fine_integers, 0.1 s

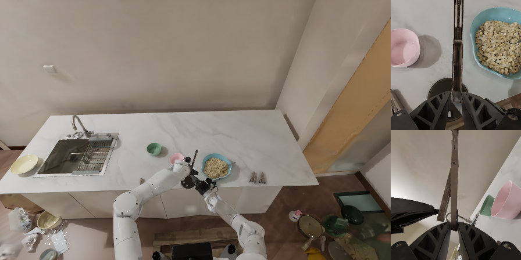R 604 -14 128, 77 60 24, 41 -17 -89, 7. L 607 -7 163, 49 -21 -85, -38 -93 1, 11. Camera -65 -10 1250, 69 -4 -72, -8 -100 -2
60397,-1419,12781,-13735,3560,-11001,740,60653,-697,16336,28601,-5614,8253,1147

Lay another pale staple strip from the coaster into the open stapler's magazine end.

60397,-1419,12781,-13739,3550,-11005,0,60494,-668,16841,28592,-5592,8242,2264
